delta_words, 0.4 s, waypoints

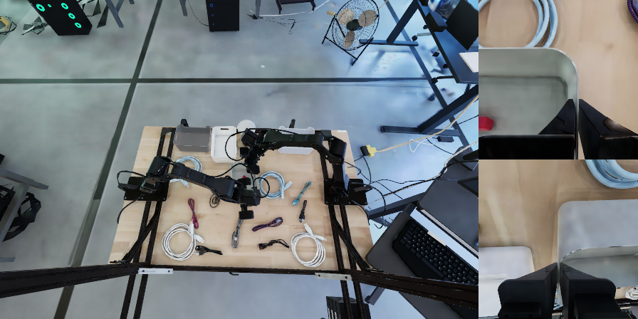R 25 939 422, -45 89 -11, 6 -9 -99, 1. L 50 935 233, 45 89 11, 6 9 -99, 2. Camera 1027, -1 90 43, 100 1 0

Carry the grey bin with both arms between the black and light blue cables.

R left 1 down 14 near 1 tipleft 1 close 1 L right 1 down 15 near 1 tipaway 0 close 2
